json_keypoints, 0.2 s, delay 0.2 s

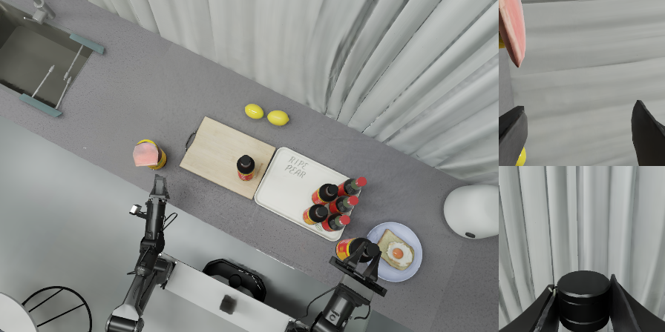R 337 -256 526, 99 -13 2, -13 -99 0, 31. L 288 380 221, 94 34 10, -3 -20 98, 72. Camera 228 19 1418, 19 9 -98, 43 -90 0
{"right": {"points": [218.1, -241.2, 524.0, 340.3, -231.1, 526.2, 334.0, -281.3, 526.2]}, "left": {"points": [176.1, 339.3, 209.4, 287.0, 370.5, 266.5, 290.0, 388.8, 176.1]}}

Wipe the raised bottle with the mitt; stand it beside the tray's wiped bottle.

{"right": {"points": [211.0, -244.1, 536.9, 330.2, -250.4, 552.5, 327.5, -270.2, 552.8]}, "left": {"points": [176.7, 358.8, 171.1, 289.2, 401.2, 216.2, 283.1, 414.6, 125.8]}}
